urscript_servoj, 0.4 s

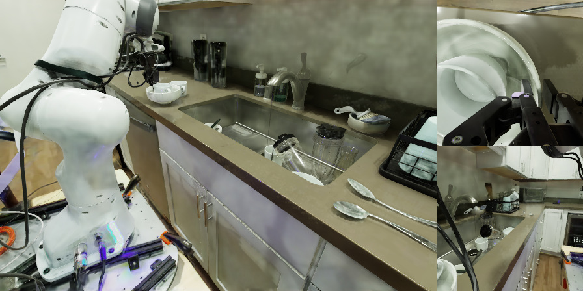R joints 34 39 30 -75 -25 99 63, 416 545 55, 1 -19 -98, -7 98 -19, 20. Camera -18 -491 345, 55 66 -50, 77 -64 0
servoj([0.5940, 0.6798, 0.5280, -1.3043, -0.4430, 1.7245, 1.1081])
rq_move(198)

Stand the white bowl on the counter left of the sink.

servoj([0.5936, 0.6785, 0.5342, -1.2870, -0.4414, 1.7116, 1.1035])
rq_move(199)
